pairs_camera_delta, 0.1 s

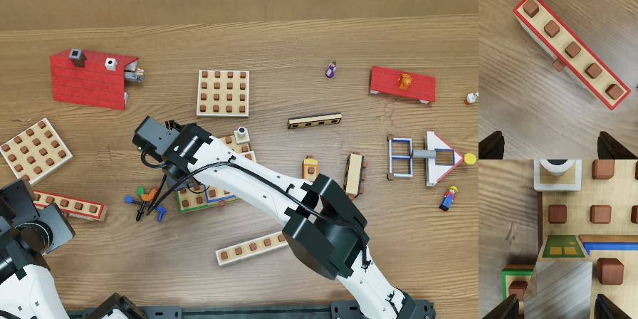R -99 32 872, -6 15 99, 97 -21 9, 45. L -350 124 734, -22 -3 97, 84 -51 18, 52. Camera 906, 0 -34 -94

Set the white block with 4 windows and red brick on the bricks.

R: position x=-1 y=-1 z=-3 rotation rx=+0.0 ry=-0.4 rz=+0.1 grip=+1 | L: position x=+0 y=+0 z=+0 rotation rx=+0.1 ry=+0.0 rz=+0.0 grip=+1
